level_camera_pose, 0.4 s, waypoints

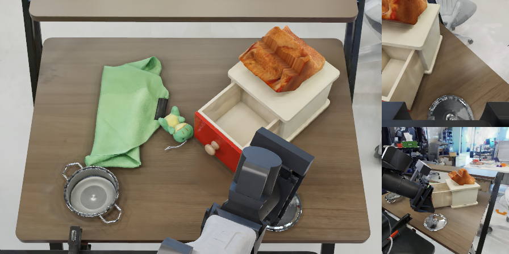R 137 986 440, 45 60 66, 82 1 -57, 34. Camera 1056, 0 87 50, 100 0 0
R534747360545560566582501443034

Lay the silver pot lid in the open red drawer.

R537760361546561564581501441034
